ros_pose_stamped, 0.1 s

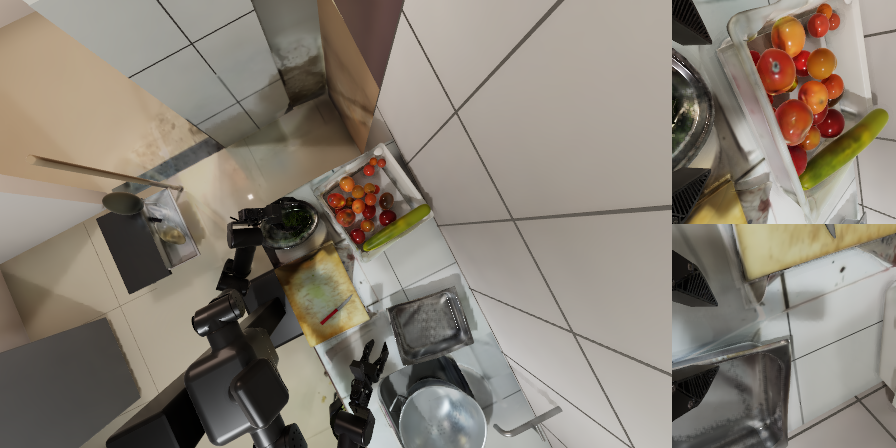R 425 -227 118, 65 33 -69, 76 -36 54, 54. L 369 443 144, 75 -31 -58, -36 -93 2, 103. Camera 458 278 1339, 2 5 -100, 90 -44 0
right_pose: {position: {x: 0.4247, y: -0.2272, z: 0.1183}, orientation: {x: 0.727, y: 0.561, z: 0.390, w: 0.072}}
right_gripper: {position: 0.0543}
left_pose: {position: {x: 0.3691, y: 0.4433, z: 0.1437}, orientation: {x: 0.876, y: -0.159, z: 0.447, w: 0.094}}
left_gripper: {position: 0.1030}

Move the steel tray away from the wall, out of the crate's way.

right_pose: {position: {x: 0.4606, y: -0.2735, z: 0.1137}, orientation: {x: 0.680, y: 0.625, z: 0.370, w: 0.099}}
right_gripper: {position: 0.0550}
